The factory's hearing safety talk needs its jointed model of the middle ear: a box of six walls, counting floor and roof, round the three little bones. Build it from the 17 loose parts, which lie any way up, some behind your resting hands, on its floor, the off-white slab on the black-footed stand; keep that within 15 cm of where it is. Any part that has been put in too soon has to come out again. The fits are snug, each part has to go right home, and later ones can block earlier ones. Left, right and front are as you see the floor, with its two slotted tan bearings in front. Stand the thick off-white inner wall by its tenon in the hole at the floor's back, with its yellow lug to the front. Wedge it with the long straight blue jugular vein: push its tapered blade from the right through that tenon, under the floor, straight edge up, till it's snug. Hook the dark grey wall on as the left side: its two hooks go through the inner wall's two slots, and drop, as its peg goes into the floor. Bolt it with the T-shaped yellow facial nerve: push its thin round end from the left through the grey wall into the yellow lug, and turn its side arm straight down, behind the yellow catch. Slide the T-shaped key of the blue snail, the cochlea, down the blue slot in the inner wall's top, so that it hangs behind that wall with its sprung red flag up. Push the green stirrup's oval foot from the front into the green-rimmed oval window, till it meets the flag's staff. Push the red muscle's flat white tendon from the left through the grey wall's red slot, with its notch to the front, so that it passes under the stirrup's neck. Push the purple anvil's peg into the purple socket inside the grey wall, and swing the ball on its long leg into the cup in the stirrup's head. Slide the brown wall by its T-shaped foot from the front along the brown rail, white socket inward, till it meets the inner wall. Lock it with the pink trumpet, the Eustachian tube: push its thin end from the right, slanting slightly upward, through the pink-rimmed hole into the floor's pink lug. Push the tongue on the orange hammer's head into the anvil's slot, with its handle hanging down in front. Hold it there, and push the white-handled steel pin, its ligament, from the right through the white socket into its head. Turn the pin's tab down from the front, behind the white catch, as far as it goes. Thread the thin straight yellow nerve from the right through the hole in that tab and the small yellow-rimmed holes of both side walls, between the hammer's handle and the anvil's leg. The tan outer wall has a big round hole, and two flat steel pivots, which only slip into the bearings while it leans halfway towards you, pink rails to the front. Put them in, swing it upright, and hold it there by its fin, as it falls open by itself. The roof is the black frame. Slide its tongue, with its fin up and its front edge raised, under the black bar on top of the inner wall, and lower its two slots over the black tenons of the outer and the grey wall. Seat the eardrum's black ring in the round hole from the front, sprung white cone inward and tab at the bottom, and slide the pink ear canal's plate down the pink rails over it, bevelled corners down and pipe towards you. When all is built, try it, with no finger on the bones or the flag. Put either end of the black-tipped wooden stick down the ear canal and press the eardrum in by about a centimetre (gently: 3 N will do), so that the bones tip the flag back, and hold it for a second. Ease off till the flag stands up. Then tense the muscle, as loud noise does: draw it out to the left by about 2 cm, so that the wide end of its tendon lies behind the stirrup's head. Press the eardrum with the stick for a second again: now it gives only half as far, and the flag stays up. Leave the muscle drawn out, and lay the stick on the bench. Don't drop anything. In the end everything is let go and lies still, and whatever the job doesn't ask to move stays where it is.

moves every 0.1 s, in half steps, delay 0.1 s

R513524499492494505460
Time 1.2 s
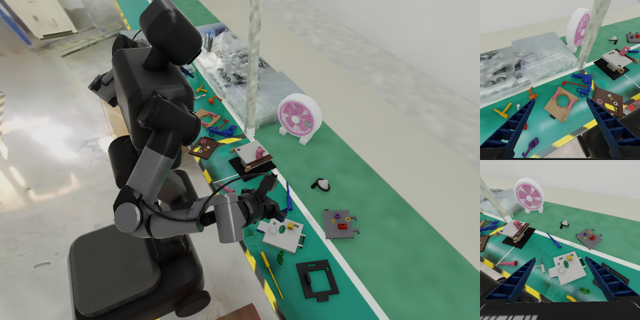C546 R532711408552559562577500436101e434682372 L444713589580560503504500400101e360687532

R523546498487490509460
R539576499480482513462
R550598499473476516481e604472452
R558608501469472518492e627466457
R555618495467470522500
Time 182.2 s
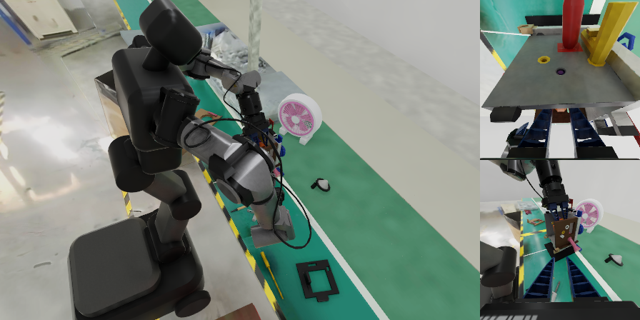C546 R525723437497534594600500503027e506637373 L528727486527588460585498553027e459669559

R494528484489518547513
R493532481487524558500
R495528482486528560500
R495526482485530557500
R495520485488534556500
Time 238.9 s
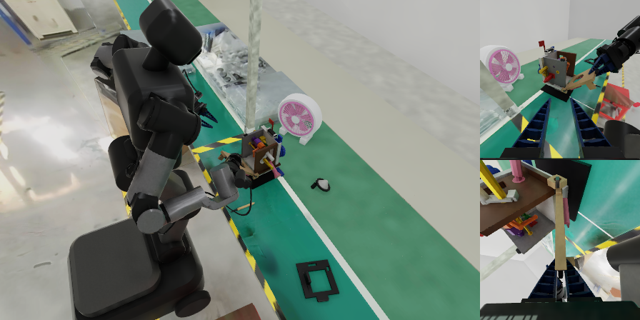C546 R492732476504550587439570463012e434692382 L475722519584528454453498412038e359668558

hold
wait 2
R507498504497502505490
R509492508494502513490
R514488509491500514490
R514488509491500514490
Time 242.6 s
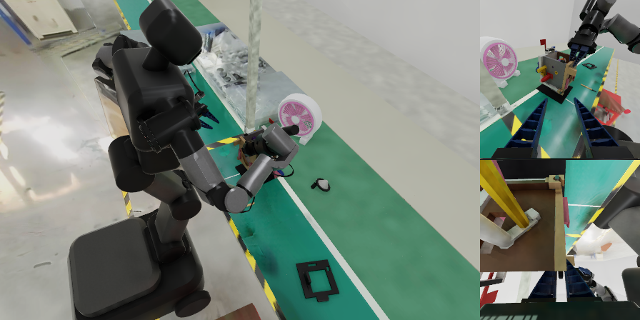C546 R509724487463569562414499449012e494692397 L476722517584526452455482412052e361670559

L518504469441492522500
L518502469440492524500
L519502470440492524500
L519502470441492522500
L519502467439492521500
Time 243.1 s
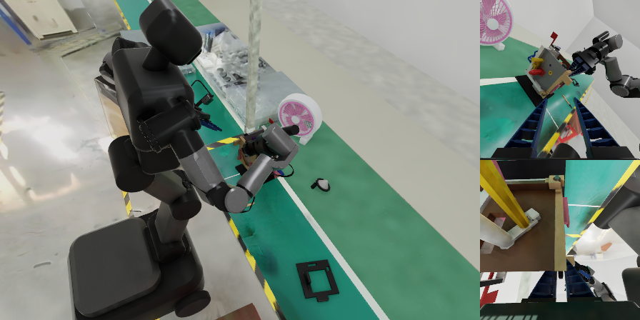C546 R509724487463569562414499449012e494692397 L481723510584516448472431433052e367677560

L519502467438492523500
L519504470440492524500
L519502470441492522500
L523502467441492522500e514540466
L528502463444494521500
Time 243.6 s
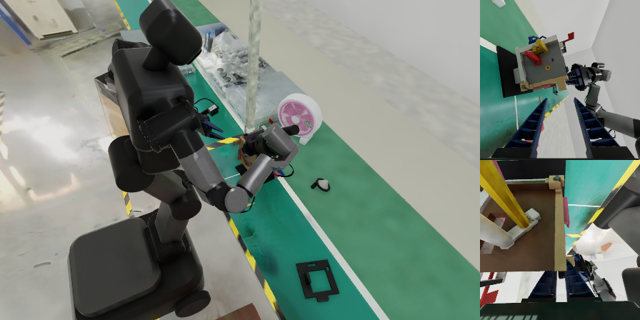C546 R509724487463569562414499449012e494692397 L485724502586505449493402480052e372686555

L539502465467496510500
L547500466488498504500
L532498480
L510496492
hold
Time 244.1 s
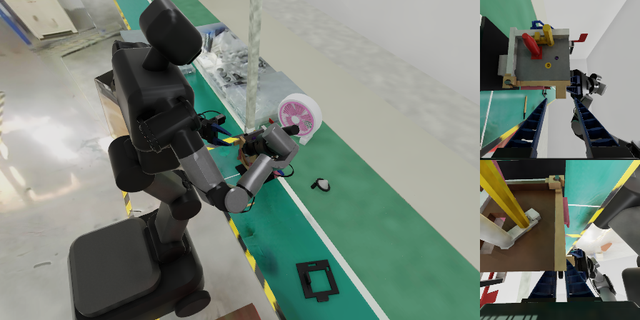C546 R509724486463569562414499449012e494692397 L494724495587501451501400500052e378694550

hold
L513500491499500497500
L526500486
L533498481
L532498483
L531500482
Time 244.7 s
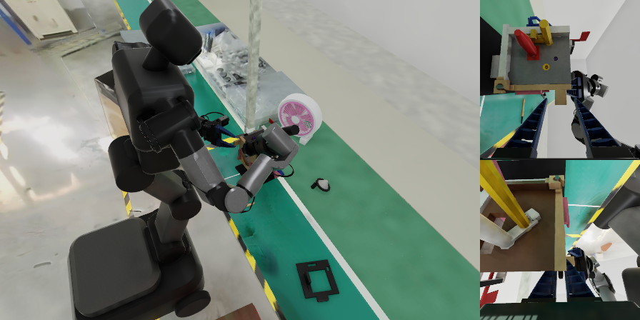C546 R509724486463569562414499449012e494692397 L498724493587500451500400500052e382696549

L530502483
L516500489501500498460
L505500496501500498460
L500502500500500500461
L500500500500500500476
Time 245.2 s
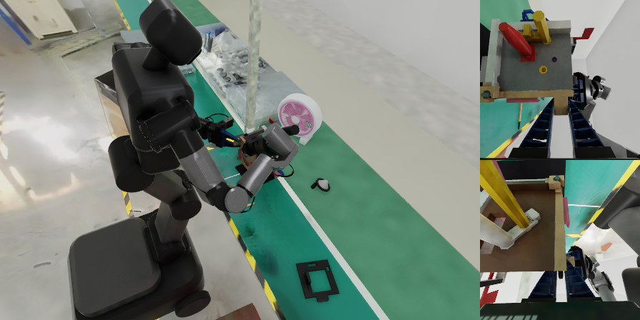C546 R509724486463569562414499449012e494692397 L503724490587500451500400500024e386699547

L500500500500500500476
L500500500500500500476
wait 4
R500500500500500500519
R500500500500500500519
R499498502500500500515
R496498502
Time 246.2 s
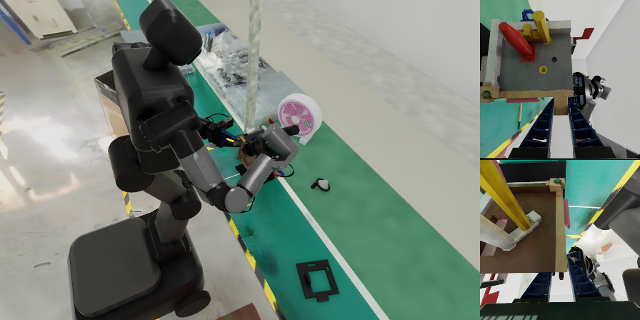C546 R509724486463569562414499449028e494692396 L503724490587500451500400500024e386699547

R496498502
R496498502
R496498502
R507480485
R518462469
R532446454
R534440450e529448454
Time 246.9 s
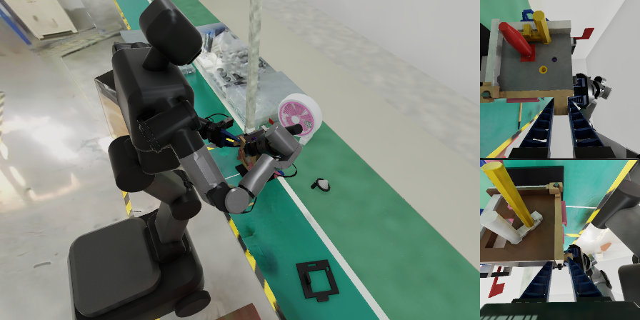C546 R511719482462569562414499449029e495689393 L503724490587500451500400500024e386699547

R540446440498514499500e515442436
R547460430494528501500
R546484408489544502540
R548502391487556501540
R540526376487558501527e403472410
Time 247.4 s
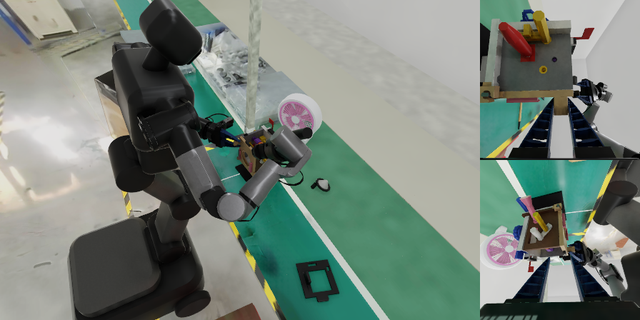C546 R522709464477572566404496471051e492680378 L503724490587500451500400500024e386699547

R534542372487558501508e391478426
R528554371491560504500
R524556376497562505500
R522562376500564507500
R522562376501566506500
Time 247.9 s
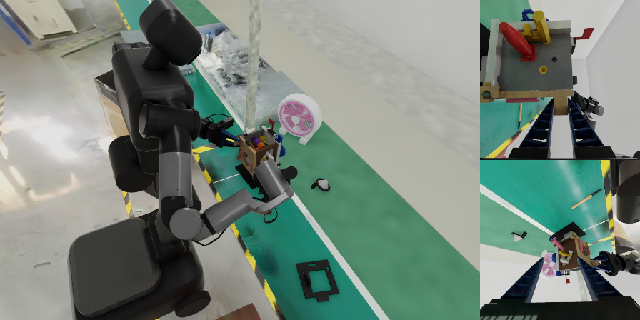C546 R532720434512576564403494524068e465678365 L503724490587500451500400500024e386699547

R525560374502568508500
R527558375504570509500
R533554377500568507500
R533550377499566509500
R539544378495562508500
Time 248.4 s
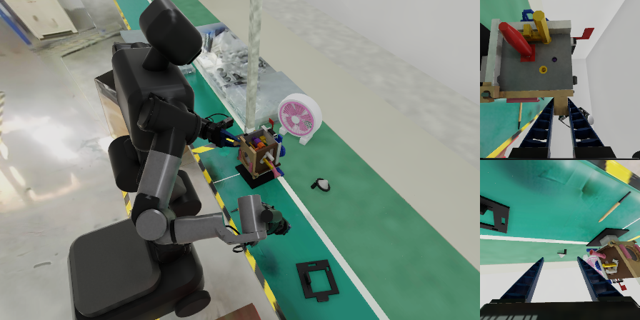C546 R540734402542577548435489575068e446681367 L503724490587500451500400500024e386699547

R540542376490558508500
R543542380487550509500e520498494
R542544382485544509500e536498492
R537550400485534509500
R536556421487526506500
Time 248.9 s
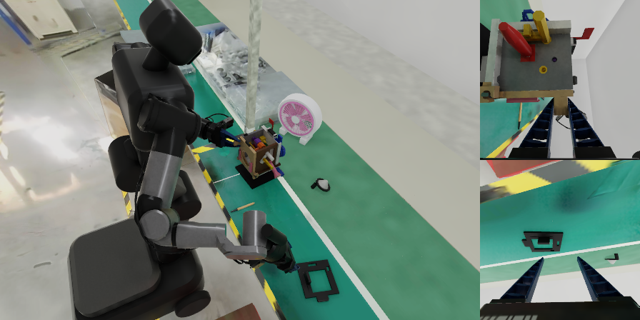C546 R551746370551585515478496597068e449682367 L503724490587500451500400500024e386699547

R536558461493512503500
R535556494
R522534507
R508512505
hold
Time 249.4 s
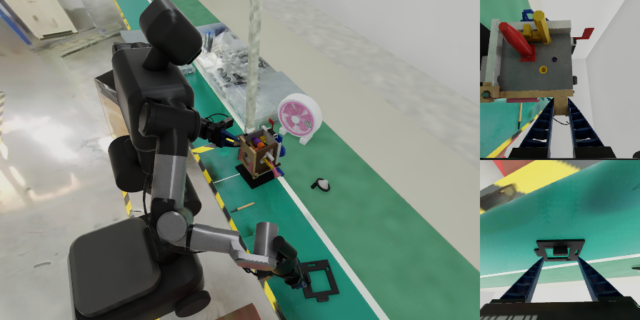C546 R557757363550586508486500599068e458685370 L503724490587500451500400500024e386699547

hold
hold
R512516503
R523530505499502502500
R525534506
R525532506
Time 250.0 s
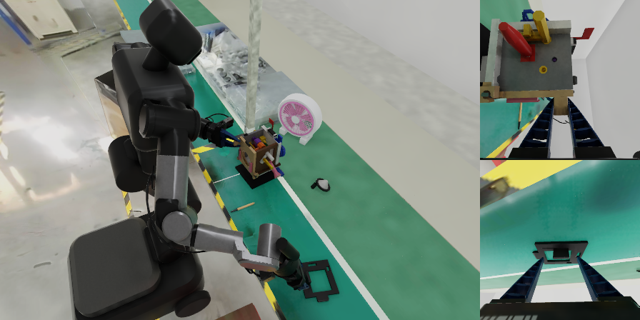C546 R560761363550587507487500599068e461687371 L503724490587500451500400500024e386699547

R521534504
R520532506
R513518506500500500460
R505506503500500500460
R499502502500500500460
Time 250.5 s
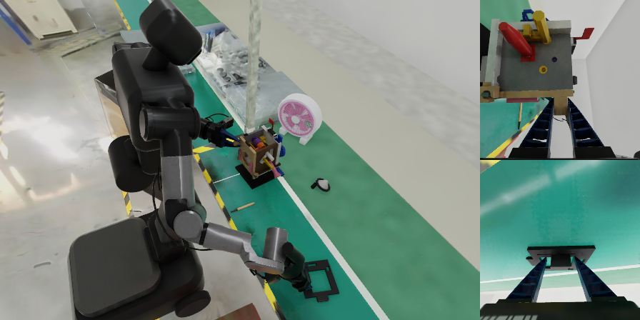C546 R564768364550587506486500599047e467689374 L503724490587500451500400500024e386699547

R499502502502500501463
R499502502502500501463
R499502502500500500463
R497484501
R497468501
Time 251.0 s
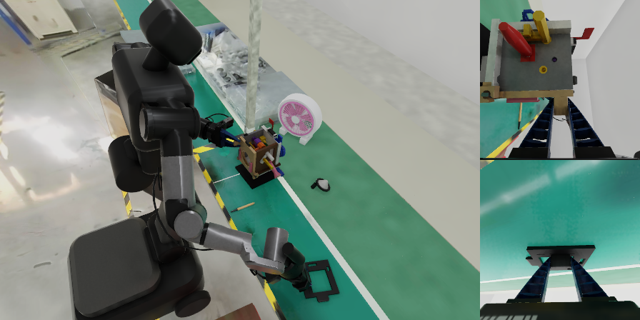C546 R565767364549587507486500599038e467688374 L503724490587500451500400500024e386699547

R499456497
R500452496
R500472496
R500490496
hold
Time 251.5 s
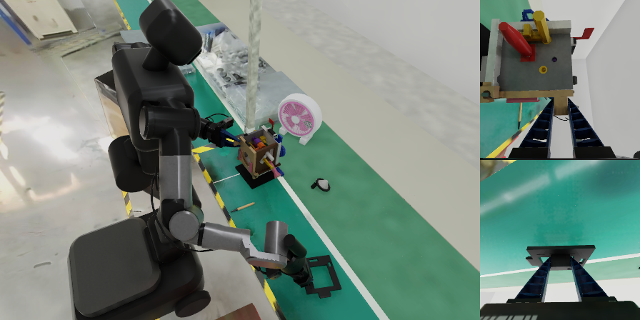C546 R564760364549587507486500599038e465686371 L503724490587500451500400500024e386699547

hold
R485484516500488500490
R471470534500476500490
R452456557500458500490
R437450574499444502490
R432442580498438503490
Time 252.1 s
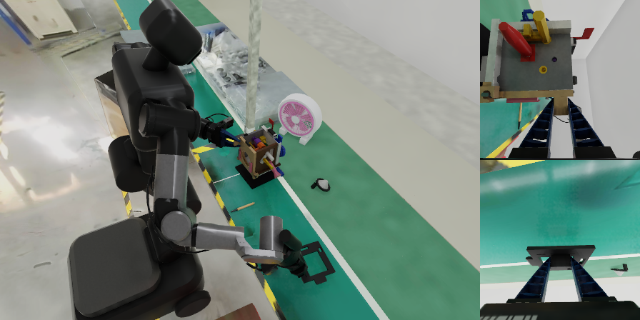C546 R557753374546587519463500593038e460683368 L503724490587500451500400500024e386699547

R435436584497436505490
R445426586497440505490
R452418588497444505490
R460412589498446503490
R463412588499448502490
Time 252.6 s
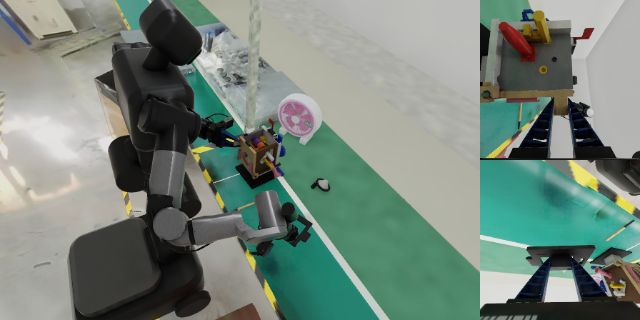C546 R542735397526589538420498560038e460673361 L503724490587500451500400500024e386699547

R468410591499452502490
R471410595499452502490
R474412597500454500490
R473418602500454500490
R472424608500454500490
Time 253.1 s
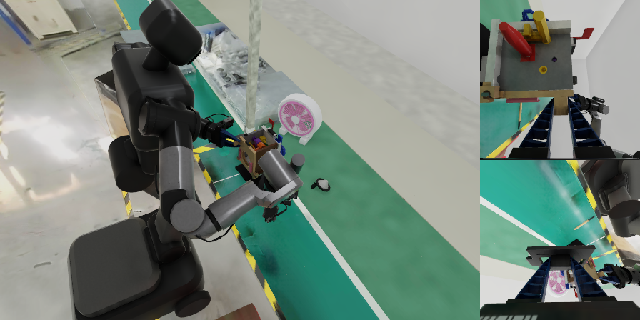C546 R533713421505589544403495522038e474663359 L503724490587500451500400500024e386699547

R473430610500454500490
R469442616502454501490
R469452620503454502490e604440549
R467472623502456504490e603470570
R470488623502456504490
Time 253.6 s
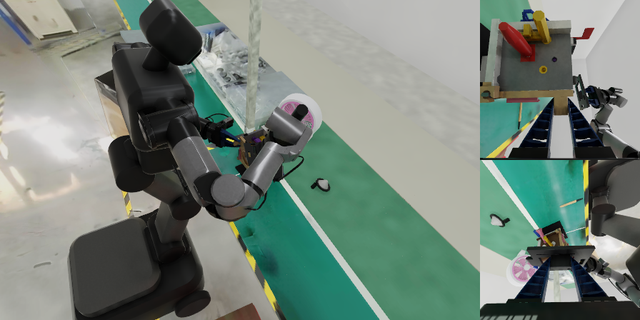C546 R524700450485588544402492482038e497652368 L503724490587500451500400500024e386699547

R468508622504458505490
R467520616506462506490
R477532589504470505490
R489536569502480504490
R508538543501490503490
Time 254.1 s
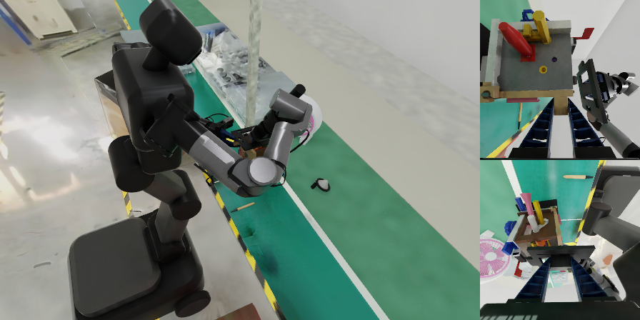C546 R518705476468586539412489453038e514660390 L503724490587500451500400500024e386699547

R521536527e512504529
R518520513e507494511
R505506503
hold
hold
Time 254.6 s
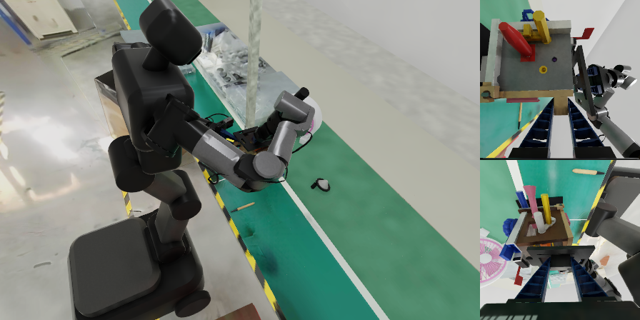C546 R520710480466586538414488450038e517662397 L503724490587500451500400500024e386699547

hold
R498504503
R497510505
R501510506
R506508506
R510504506
R511502509
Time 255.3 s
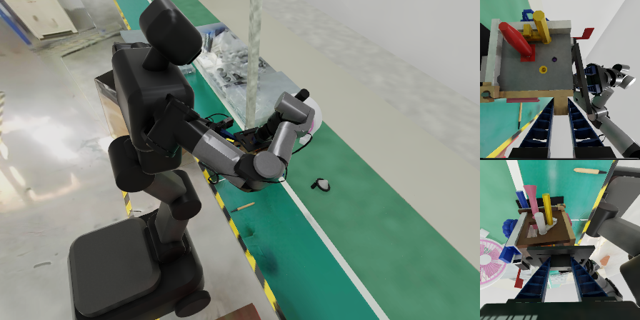C546 R521712481466586538414488450038e517663398 L503724490587500451500400500024e386699547

R512500507
R512500507
R512502507
R514502509e508488510
R512502507e507486507
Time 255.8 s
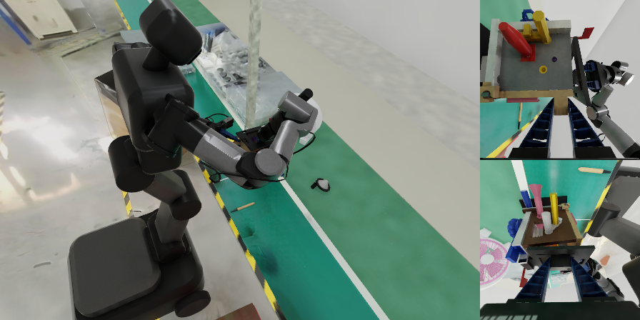C546 R524713483466586538414488450038e518663400 L503724490587500451500400500024e386699547

R512502507
R507504504503500495490
R503506502504500493490
R498506499504500493490
R498506499504500493490
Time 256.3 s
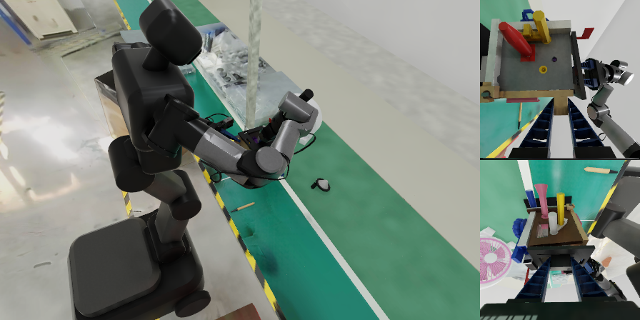C546 R526714484468586540414491450038e518662400 L503724490587500451500400500024e386699547

R498506499504500493490
R498506499504500493490
R498508499504500493490
R498510499503500495490
R500506500
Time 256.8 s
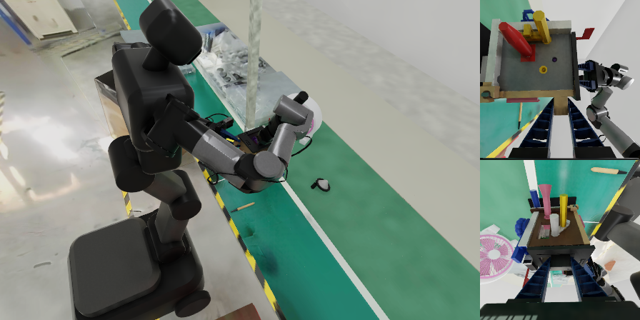C546 R525715484474586543414498450038e517662396 L503724490587500451500400500024e386699547

hold
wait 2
R500502500500500500519 L500500500500500500519
R500502500500500500519 L500500500500500500519
R500502500500500500517 L500500500500500500516
hold
